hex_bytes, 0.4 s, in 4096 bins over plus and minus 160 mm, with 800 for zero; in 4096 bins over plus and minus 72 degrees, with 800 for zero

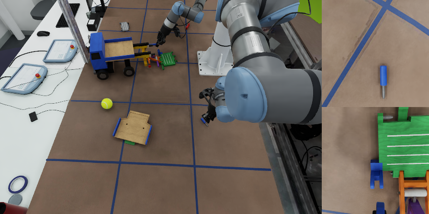R -28 898 1207, -47 88 -9, 18 0 -98, 9. L 279 920 555, 0 100 0, 87 0 49, 28. Camera 998, 0 82 57, 100 0 0

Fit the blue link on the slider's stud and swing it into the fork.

82C7FF8B57FF7CC7FEFEC800800800800800800AB9
